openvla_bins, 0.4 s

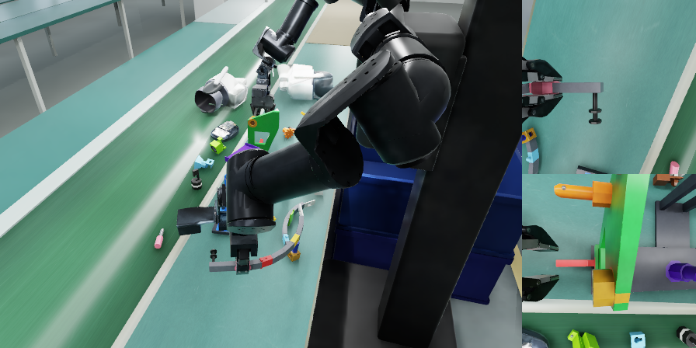R 5 -181 1472, -4 94 34, -99 -9 13, 32. L -41 201 848, -5 77 64, -9 -64 76, 16. Camera 788, 0 -82 -57

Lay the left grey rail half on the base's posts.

128 128 128 128 128 128 77 117 42 147 145 126 133 0
